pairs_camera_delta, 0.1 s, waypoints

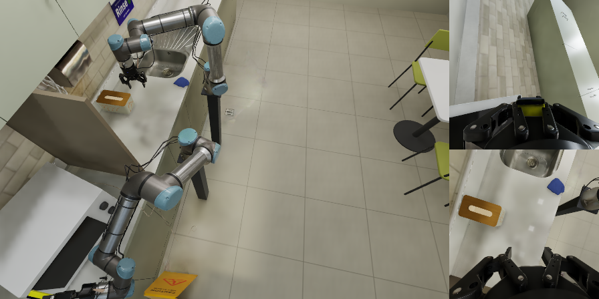R -534 -385 1339, 1 48 88, 99 -11 5, 79. L -702 587 857, -86 -18 -48, 51 -44 -74, 39. Camera 1293, 0 -49 -87

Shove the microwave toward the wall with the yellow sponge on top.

R: position x=+0 y=+0 z=+0 rotation rx=-0.3 ry=-0.4 rz=-0.1 grip=-1 | L: position x=+13 y=-37 z=-4 rotation rx=+13.3 ry=+9.4 rz=+4.2 grip=-39
